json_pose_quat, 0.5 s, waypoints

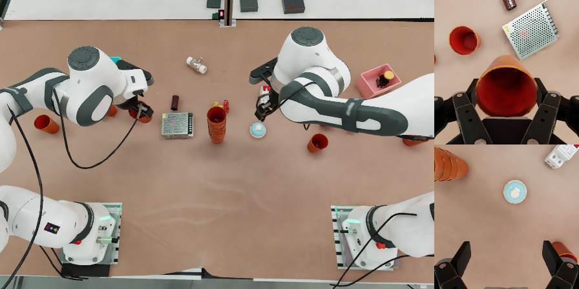R 355 -145 245, -5 6 -100, 56 -82 -7, 88. L 366 316 237, 12 -6 -99, -46 -89 0, 69. Camera -39 29 1061, 32 2 -95, 1 -100 -1
{"right": {"position": [0.355, -0.145, 0.245], "rotation": [0.034, -0.954, -0.296, 0.015], "gripper": 0.088}, "left": {"position": [0.366, 0.316, 0.237], "rotation": [0.014, 0.970, -0.235, 0.066], "gripper": 0.069}}

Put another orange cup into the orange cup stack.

{"right": {"position": [0.318, -0.335, 0.144], "rotation": [0.003, -0.973, -0.232, 0.001], "gripper": 0.089}, "left": {"position": [0.350, 0.121, 0.352], "rotation": [0.056, 0.900, -0.417, 0.109], "gripper": 0.029}}
